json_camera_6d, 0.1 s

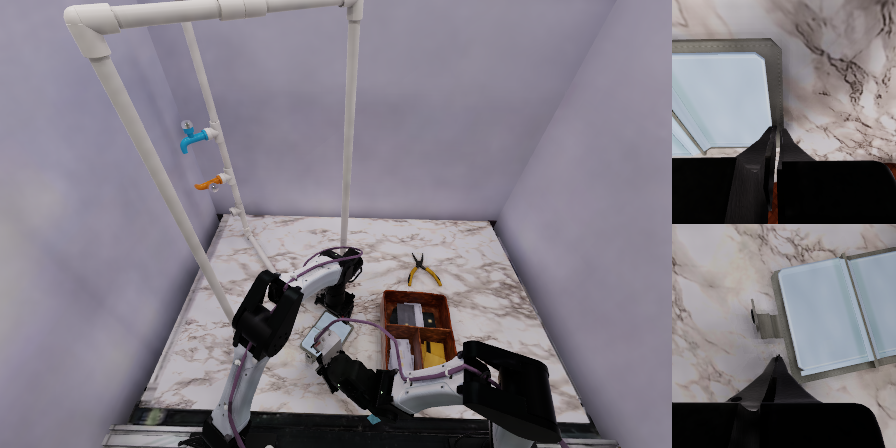R -37 376 760, -62 -9 78, 70 -50 51, 0. L 24 291 868, -2 71 70, 55 -58 60, 0. Camera 834, 1 -71 -71
{"right": {"position": [-0.037, 0.376, 0.760], "rotation": [-0.349, -0.859, -0.374, 0.700, -0.504, 0.506], "gripper": 0.000}, "left": {"position": [0.024, 0.291, 0.868], "rotation": [-0.833, -0.399, 0.384, 0.553, -0.579, 0.599], "gripper": 0.000}}

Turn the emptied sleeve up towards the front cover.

{"right": {"position": [-0.029, 0.362, 0.772], "rotation": [-0.333, -0.870, -0.363, 0.731, -0.482, 0.483], "gripper": 0.000}, "left": {"position": [0.009, 0.315, 0.879], "rotation": [-0.830, -0.432, 0.352, 0.549, -0.524, 0.652], "gripper": 0.000}}
